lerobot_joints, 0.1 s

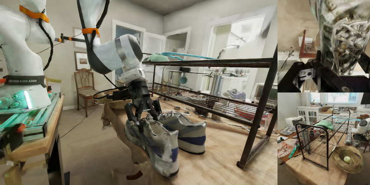R joints -44 27 4 -130 -98 152 138, 404 -380 73, 4 -58 -81, 100 7 -1, 68. Camera 190 -673 275, 47 86 -21, 88 -47 5
{"j1.pos": -43.8, "j2.pos": 26.7, "j3.pos": 4.3, "j4.pos": -130.1, "j5.pos": -98.3, "j6.pos": 152.2, "j7.pos": 137.9, "grip.pos": 77}

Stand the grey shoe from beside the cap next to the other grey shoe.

{"j1.pos": -43.9, "j2.pos": 26.8, "j3.pos": 4.5, "j4.pos": -130.0, "j5.pos": -98.2, "j6.pos": 152.7, "j7.pos": 137.9, "grip.pos": 39}
